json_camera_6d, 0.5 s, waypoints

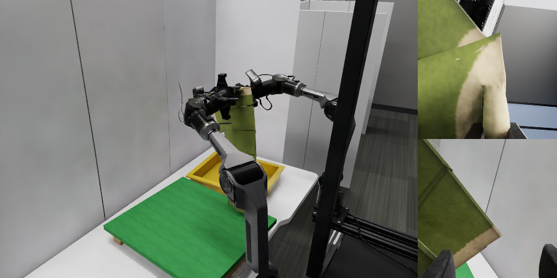R 81 -150 1284, -91 32 -27, -41 -60 69, 45. L 89 -158 1094, 59 -39 71, -10 -91 -41, 11. Camera 866, 0 -90 -43
{"right": {"position": [0.081, -0.150, 1.284], "rotation": [-0.065, -0.734, -0.676, -0.414, -0.596, 0.688], "gripper": 0.045}, "left": {"position": [0.089, -0.158, 1.094], "rotation": [-0.798, -0.169, 0.579, -0.104, -0.906, -0.409], "gripper": 0.011}}

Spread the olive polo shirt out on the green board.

{"right": {"position": [0.078, -0.138, 1.267], "rotation": [-0.042, -0.477, -0.878, -0.148, -0.866, 0.477], "gripper": 0.045}, "left": {"position": [0.089, -0.158, 1.094], "rotation": [-0.797, -0.170, 0.579, -0.104, -0.906, -0.410], "gripper": 0.000}}
